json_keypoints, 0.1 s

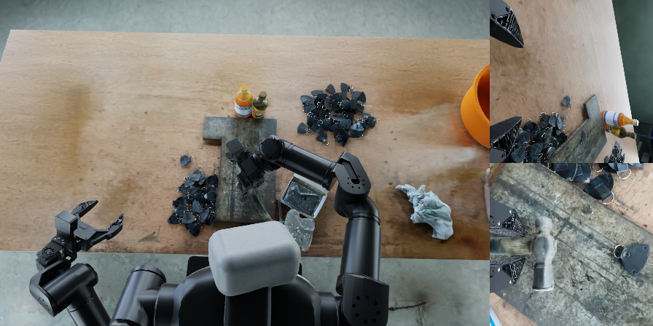R 391 -2 51, -2 -1 -100, 56 -83 -1, 26. L 272 443 197, 75 -31 -58, -39 -92 -2, 92. Camera 61 13 1271, 34 1 -94, 5 -100 1
{"right": {"points": [392.9, -1.3, 170.8, 378.0, 17.3, 50.9, 403.8, -21.1, 50.7]}, "left": {"points": [181.3, 480.5, 266.9, 249.6, 391.7, 196.1, 293.9, 495.0, 198.5]}}

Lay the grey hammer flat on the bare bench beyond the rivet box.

{"right": {"points": [396.1, -0.1, 185.9, 389.5, 8.4, 66.0, 400.6, -8.2, 65.9]}}
